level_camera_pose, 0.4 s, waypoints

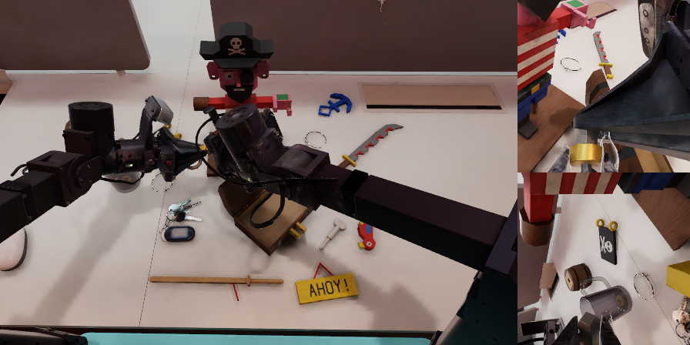R -87 503 386, -50 56 66, 37 83 -42, 13. L -117 507 376, 86 35 36, 47 -33 -82, 20. Camera 690, -1 84 54, 100 1 0
R478626347450556566537583458013 L471627344586535536547467418020

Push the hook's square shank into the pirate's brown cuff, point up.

R478626347450556566537583458026 L471627344586535536547467418000
